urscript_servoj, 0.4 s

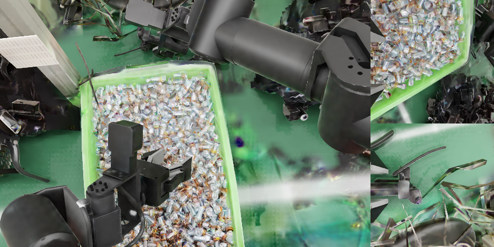R joints -67 -5 90 -45 -41 36 20, 585 16 35, 33 34 -88, 90 -39 19, 36. L joints 15 21 -12 -140 61 73 24, 282 31 134, 42 -57 -71, -44 -81 38, 57. Camera 159 29 860, 25 -4 -97, -16 -99 0
servoj([-1.1652, -0.0814, 1.5792, -0.7862, -0.7151, 0.6214, 0.3471]) # right
rq_move(170) # right
servoj([0.2610, 0.3732, -0.2031, -2.4473, 1.0682, 1.2699, 0.4224]) # left
rq_move(118) # left

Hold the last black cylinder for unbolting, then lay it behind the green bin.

servoj([-1.3018, -0.2423, 1.4675, -1.1797, -0.9115, 0.9994, 0.2506]) # right
servoj([0.3824, 0.3743, 0.1037, -2.5224, 1.4943, 1.3598, 0.7014]) # left
rq_move(111) # left
